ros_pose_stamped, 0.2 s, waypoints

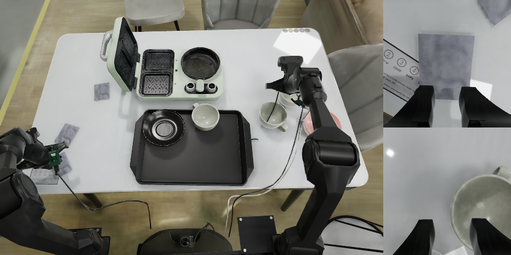R 525 -352 118, 47 -9 -88, -3 -100 8, 29. L 270 470 59, 5 4 -100, 53 -85 0, 20. Camera 7 -13 856, 44 1 -90, -1 -100 -1
right_pose: {position: {x: 0.5251, y: -0.3519, z: 0.1178}, orientation: {x: 0.969, y: -0.005, z: 0.244, w: 0.044}}
right_gripper: {position: 0.0290}
left_pose: {position: {x: 0.2704, y: 0.4704, z: 0.0595}, orientation: {x: -0.961, y: -0.275, z: -0.031, w: 0.012}}
left_gripper: {position: 0.0201}

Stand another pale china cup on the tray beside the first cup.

right_pose: {position: {x: 0.5276, y: -0.3585, z: 0.1169}, orientation: {x: 0.968, y: -0.007, z: 0.247, w: 0.051}}
right_gripper: {position: 0.0297}
left_pose: {position: {x: 0.2707, y: 0.4710, z: 0.0602}, orientation: {x: -0.960, y: -0.277, z: -0.034, w: 0.012}}
left_gripper: {position: 0.0200}
